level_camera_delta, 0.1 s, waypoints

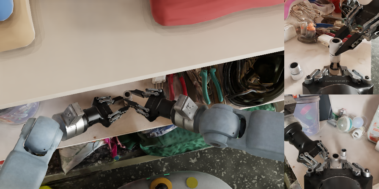R -42 924 266, -77 50 39, 45 0 89, 26. L -43 986 265, 71 55 44, 53 -1 -85, 27. Camera 1003, 0 96 28, 100 0 0

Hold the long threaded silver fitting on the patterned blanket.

R501502497500521501474 L500500500500500500473
